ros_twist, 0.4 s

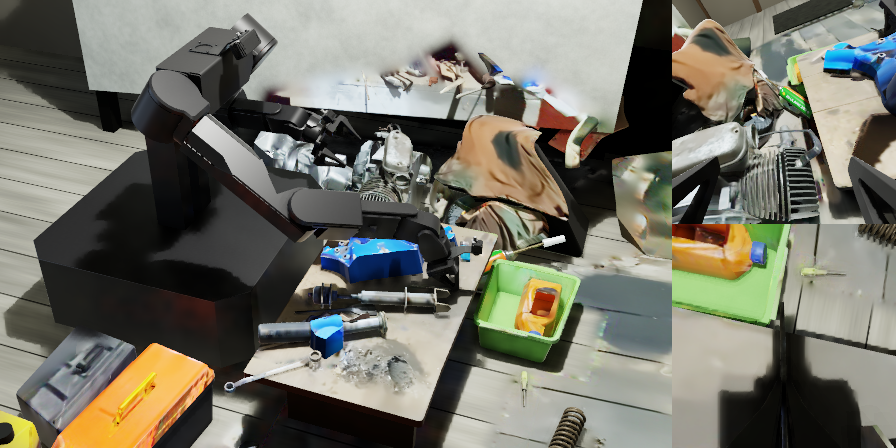R 627 -22 14, 44 7 -90, 18 -98 1, 3. L 251 279 150, 92 4 -40, -9 -95 -31, 99. Camera 879 -1521 1215, -29 77 -56, 94 35 0

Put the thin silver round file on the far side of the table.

right_twist: {linear: {x: 0.015, y: -0.021, z: 0.020}, angular: {x: -0.45, y: -0.13, z: 0.46}}
right_gripper: {position: 0.000}
left_twist: {linear: {x: 0.000, y: 0.000, z: 0.000}, angular: {x: 0.00, y: 0.00, z: 0.00}}
left_gripper: {position: 0.100}
